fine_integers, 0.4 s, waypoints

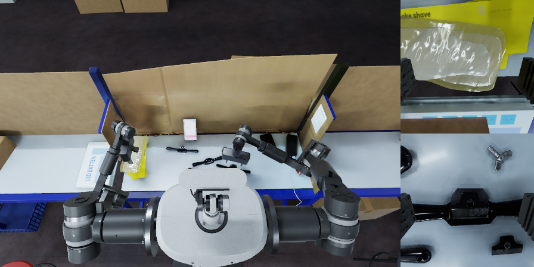R 447 -166 64, 15 -4 -99, -28 -96 0, 80. L 474 426 114, -2 1 -100, -100 1 2, 80. Camera -171 21 1281, 56 1 -83, -1 -100 -2
44731,-16580,6373,30776,-4398,2439,8000,47442,42582,11438,22030,-22326,-275,8000

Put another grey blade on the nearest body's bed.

55891,-16019,5256,29774,-11302,283,8000,47422,42584,11415,22026,-22328,-260,8000
